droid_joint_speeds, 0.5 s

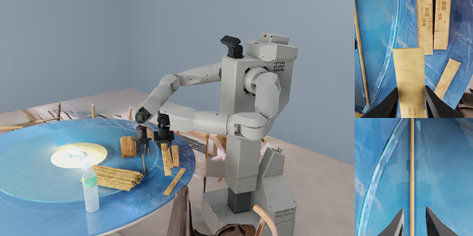R joints -80 -14 96 64 -39 -48 47, 689 125 80, 5 31 -95, 99 -15 0, 25. L joints 69 55 -74 -94 8 23 81, 591 208 147, -8 -31 -95, -97 23 0, 31. Torso joints -413. Base. Camera 1007 1730 891, -29 -89 -34, -95 31 0

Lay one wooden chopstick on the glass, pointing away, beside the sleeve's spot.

[0.00, 0.00, 0.01, -0.01, -0.01, 0.00, 0.00, 0.71, 0.00, 0.00, 0.00, 0.00, 0.00, 0.00, 0.00, 1.00, 0.000, 0.000, 0.000, 0.000]
